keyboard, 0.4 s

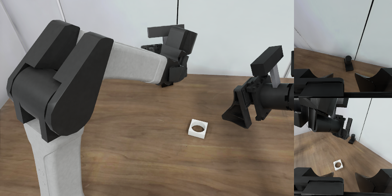R 202 448 402, -65 48 59, 69 4 72, 74. L 20 447 571, -15 43 89, 99 3 15, 74. Camera 558, -4 70 71, 100 5 0

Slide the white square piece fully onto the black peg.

R> a17 f25 w3 i2 q8 j1 L> d15 f28 w16 i3 q2
